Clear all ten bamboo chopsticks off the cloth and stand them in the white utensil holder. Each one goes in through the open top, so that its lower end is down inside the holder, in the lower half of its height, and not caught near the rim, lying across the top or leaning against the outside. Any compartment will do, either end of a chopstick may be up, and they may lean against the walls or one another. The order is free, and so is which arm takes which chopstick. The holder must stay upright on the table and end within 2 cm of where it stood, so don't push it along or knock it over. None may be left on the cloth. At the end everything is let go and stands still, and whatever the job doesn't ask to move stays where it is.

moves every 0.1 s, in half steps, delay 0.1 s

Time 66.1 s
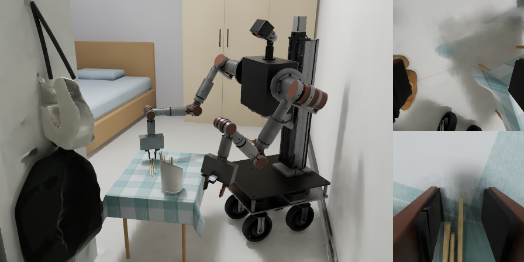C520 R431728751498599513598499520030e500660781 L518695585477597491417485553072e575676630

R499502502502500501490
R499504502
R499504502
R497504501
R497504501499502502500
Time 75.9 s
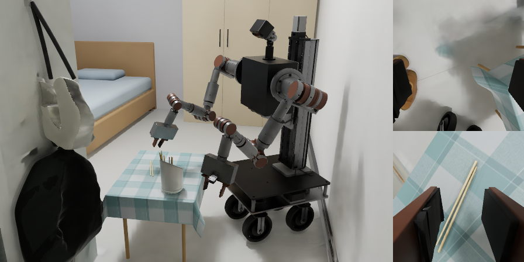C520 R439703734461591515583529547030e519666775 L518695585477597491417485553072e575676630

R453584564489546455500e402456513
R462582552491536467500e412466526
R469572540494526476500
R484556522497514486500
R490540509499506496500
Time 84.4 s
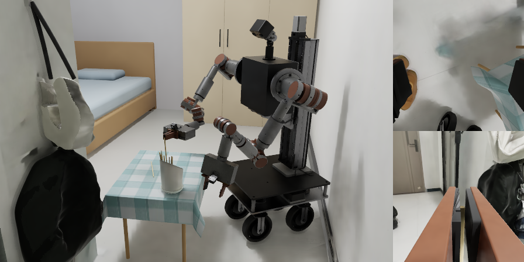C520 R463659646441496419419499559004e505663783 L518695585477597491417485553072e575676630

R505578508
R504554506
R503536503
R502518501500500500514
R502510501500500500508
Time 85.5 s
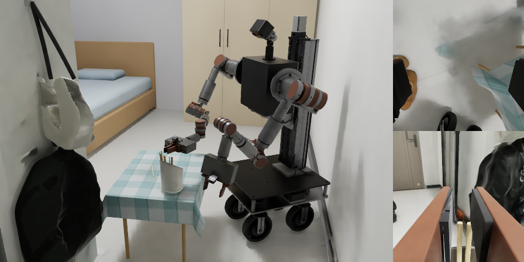C520 R464671648441496419419499559012e513669785 L518695585477597491417485553072e575676630

R522482568499508491500
R525478594497516484500
R509496610493530472500
R494512621491540461500
R482528615491546454500
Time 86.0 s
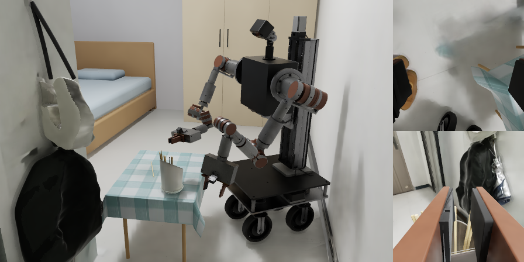C520 R467668674425506434436517574012e519676796 L518695585477597491417485553072e575676630

R473534609488552451500
R468540601487554448506
R463546595486556444506
R462550588486558444506
R459550583484560443500
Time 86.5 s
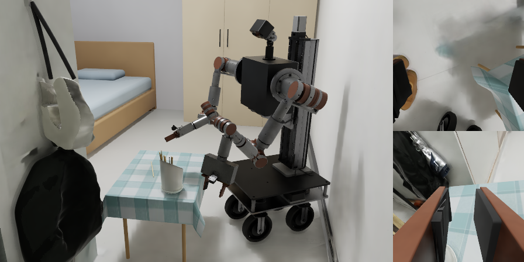C520 R458678699413539471490543590019e533679791 L518695585477597491417485553072e575676630

R459554577486558444505e472466441
R456556575486558444500e441460447
R447550575487558447506
R451558571486560446505
R452566568485558448500e415454476
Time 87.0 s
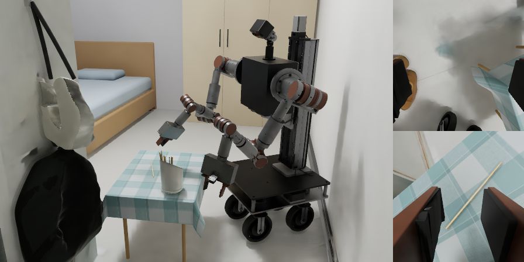C520 R445697723445583509567537564030e524668775 L518695585477597491417485553072e575676630

R452572568487554448500e397456497
R449578564489548454500
R450584561490546456500
R464582546491536465500
R471572532494526476500e431464520
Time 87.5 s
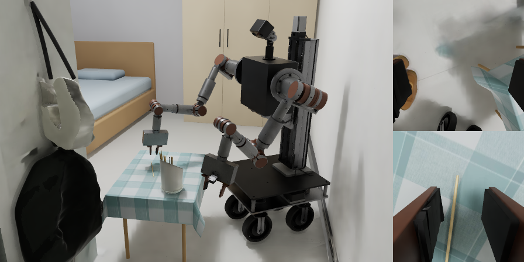C520 R433719739491599514597506524030e505657773 L518695585477597491417485553072e575676630

R484556520497514486500e455480520
R490538511499506496500
R497518503
R502506501
hold
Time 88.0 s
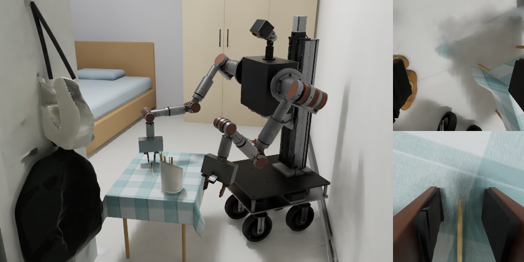C520 R431728741498599513598500518030e497653775 L518695585477597491417485553072e575676630

hold
hold
R500500500500498500490
R497502501500498500490
R497504501
hold
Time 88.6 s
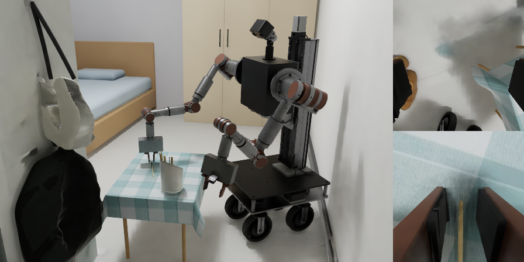C520 R431729741498599514598500518021e497653775 L518695585477597491417485553072e575676630

R498502499
R497502501
R499504502
hold
R500504500
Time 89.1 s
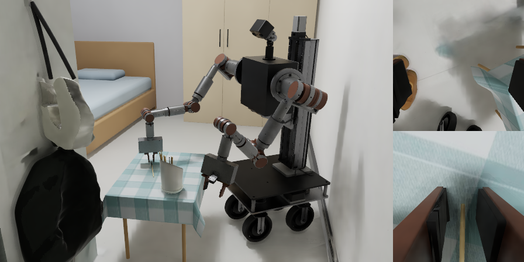C520 R431729742498599513598500518021e497653776 L518695585477597491417485553072e575676630

R498504499
R500504500
Re496504511
R500504500e494504511
R497504501
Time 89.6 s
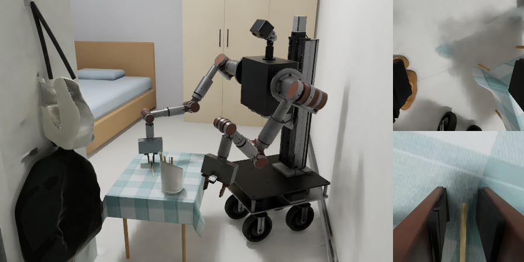C520 R431730741498599513598500518021e496653776 L518695585477597491417485553072e575676630

R499504502
R500500500
hold
R502500501
R502498501
hold
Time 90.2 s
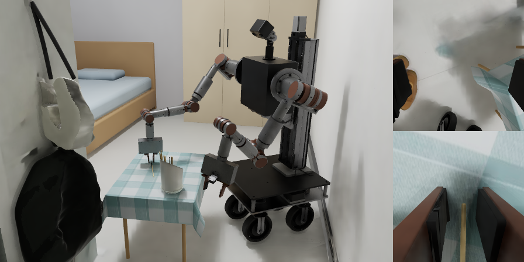C520 R431730741498599513598500518021e496653777 L518695585477597491417485553072e575676630

hold
hold
R500500500500500500479
R500500500500500500479
hold
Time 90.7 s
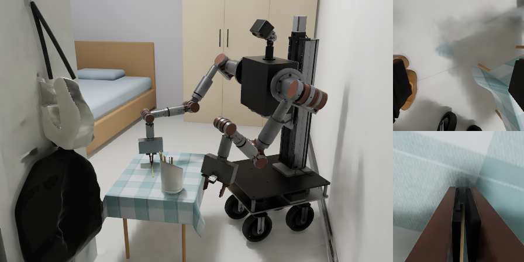C520 R431730741498599513598500518004e496654777 L518695585477597491417485553072e575676630

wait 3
R501478498501498503497
R501456498
R501422485503484514497
R503394475506472525497
R510384461507464534497
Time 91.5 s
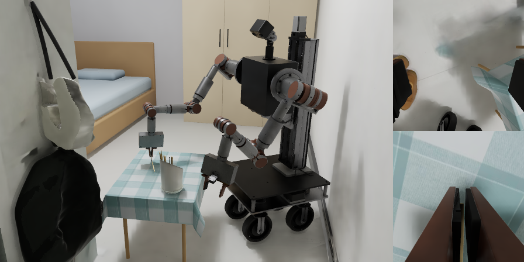C520 R431714739486598515595509529004e500657777 L518695585477597491417485553072e575676630

R512382455508458541497
R513386447511452546497e519528524
R514388443512448549497e505524532
R515392442513444553497
R516394438511444553497
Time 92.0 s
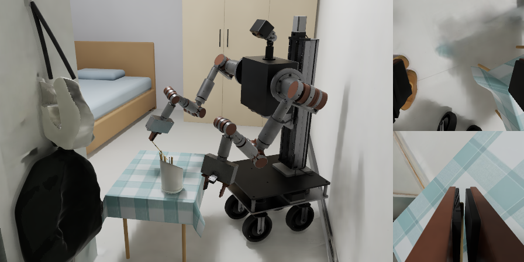C520 R435683724440580506560540569004e505663782 L518695585477597491417485553072e575676630

R518400434513444553497
R518400432512444555497
R521404429514442556497
R520406427514442556497
R522410421513444553497
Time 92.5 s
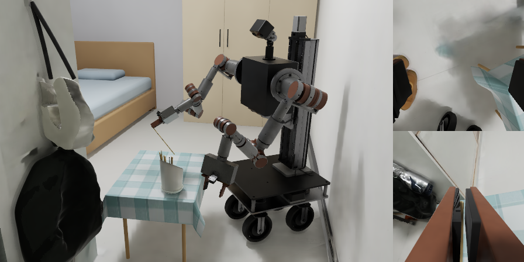C520 R440656705413540471491545589004e499665792 L518695585477597491417485553072e575676630

R526412418513446553497
R528416412513448552497
R527420408512450549497
R528428400511454545497
R530434394510458542497
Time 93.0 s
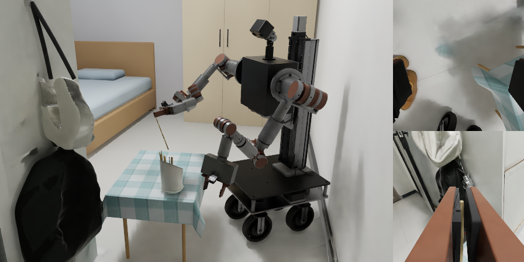C520 R447636683424509436438521576004e488658799 L518695585477597491417485553072e575676630

R532448388507468532497e485460458
R534460383506476525497e507468434
R536480390502486513497
R530494405
R525502432
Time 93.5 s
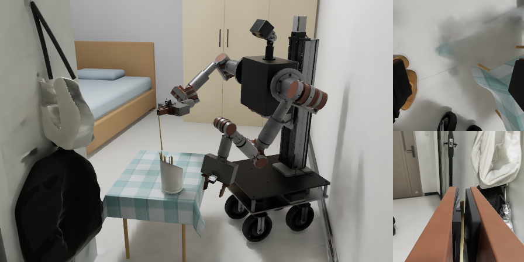C520 R457627651440497420420499560004e486648786 L518695585477597491417485553072e575676630

R514506454
R509502476
R502502494
hold
hold
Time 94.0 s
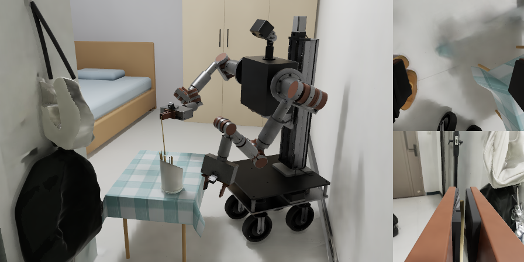C520 R460627644441497419419500559004e491648778 L518695585477597491417485553072e575676630

hold
R501514503
R504532506
R505562508501500498496
R507582511
R500500500500500500496
R500500500500500500496
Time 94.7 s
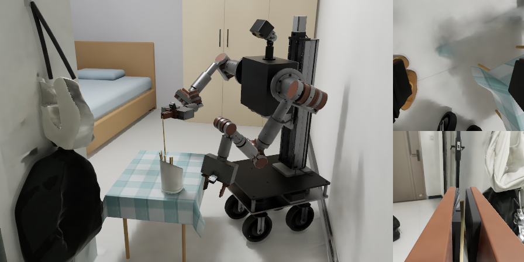C520 R460627645442492419419500558004e492649779 L518695585477597491417485553072e575676630

R508466496
R501482498
R501486498
R500496500
hold
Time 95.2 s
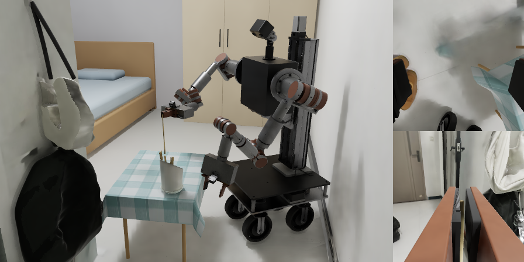C520 R461625644442492419419500558004e492649779 L518695585477597491417485553072e575676630

hold
R517502500504500499496
R532504499511500500496
R523500500506498500496
R506498500
hold
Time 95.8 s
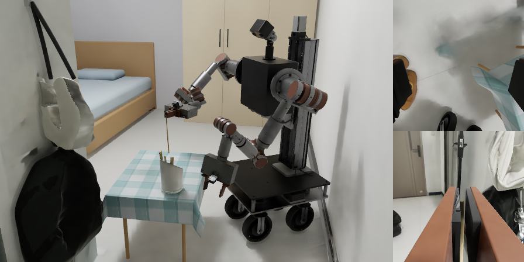C520 R465625645442496418418498558004e492649778 L518695585477597491417485553072e575676630

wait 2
R500514500
R501528503
R502552505
R502568507
R502582507
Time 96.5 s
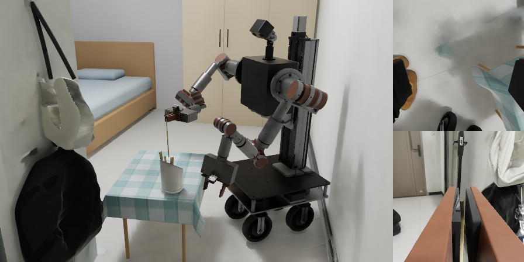C520 R465634645443495418418498558004e495653780 L518695585477597491417485553072e575676630

R502588507
R504590508
R504590508
R504588508
R503588510
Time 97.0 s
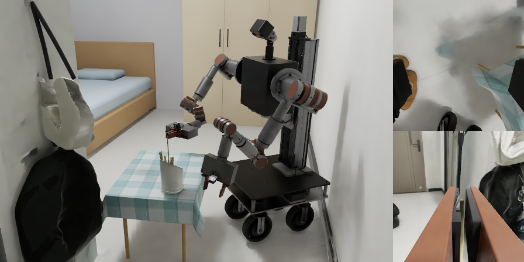C520 R466654647443495418418497557004e503662784 L518695585477597491417485553072e575676630

R504576508e545532506
R502564505e540524502
R502546505
R503530503
R500516500500502500514
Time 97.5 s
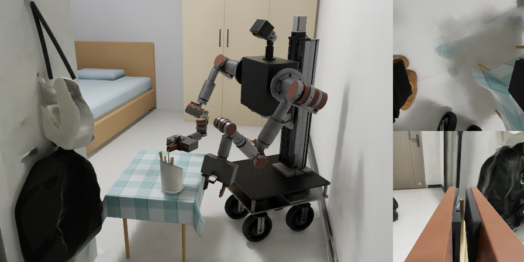C520 R466671648442496418418497558004e512669786 L518695585477597491417485553072e575676630

R500508500500500500509
hold
hold
hold
hold
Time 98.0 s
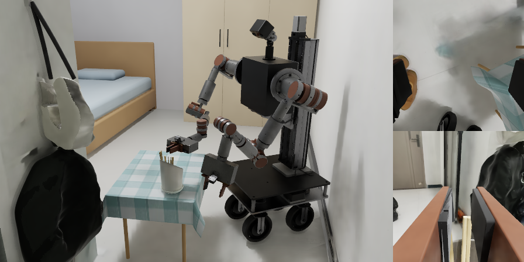C520 R466672648442496418418497558013e512669786 L518695585477597491417485553072e575676630

R511494517
R523486532
R541470557500500500523
R555462577500500500523
R555464577501500498530
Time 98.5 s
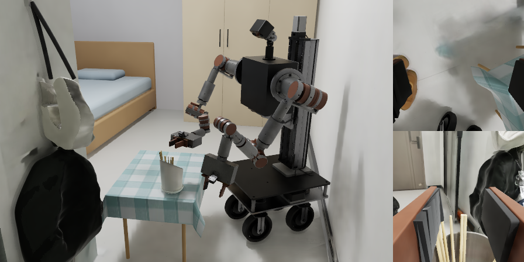C520 R473666658442495419419497558033e511672794 L518695585477597491417485553072e575676630

R549466569500500500523
R537474552500500500506
R526484535
R514490516
R502498505
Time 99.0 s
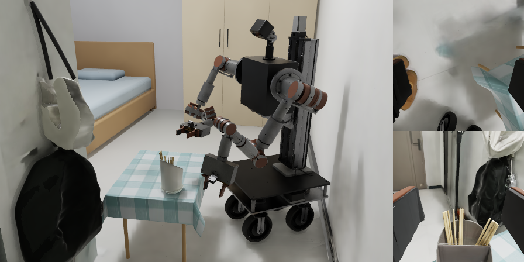C520 R483659671442496419419498558060e509676806 L518695585477597491417485553072e575676630

hold
hold
hold
hold
hold
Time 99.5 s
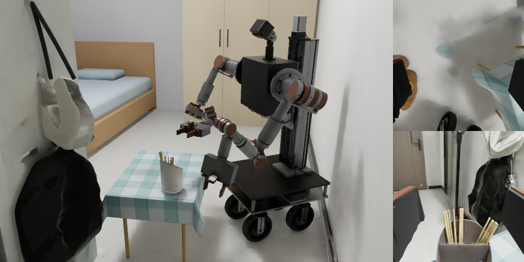C520 R483659672442496419419498558060e509676806 L518695585477597491417485553072e575676630

hold
hold
hold
hold
hold
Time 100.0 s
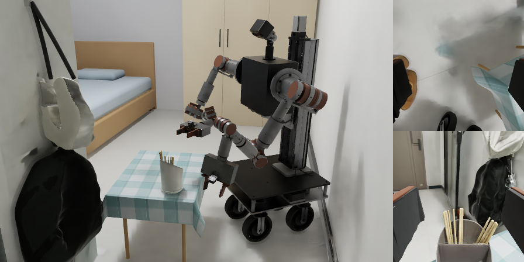C520 R483659672442496419419498558060e509676806 L518695585477597491417485553072e575676630

hold
hold
hold
hold
hold
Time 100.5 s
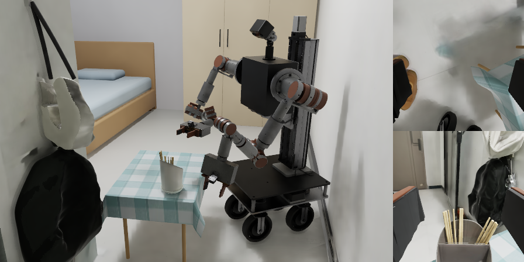C520 R483659672442496419419498558060e509676806 L518695585477597491417485553072e575676630

done
